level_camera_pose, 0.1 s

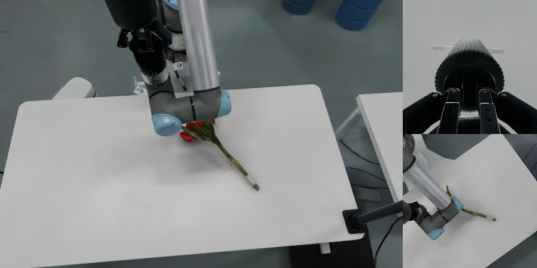R -134 444 501, -8 -100 0, 100 -8 2, 19. Camera 976, 1 90 44, 100 -1 0
R467611375492400500600492502019

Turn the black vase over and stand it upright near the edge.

R464609376501400500600501502040
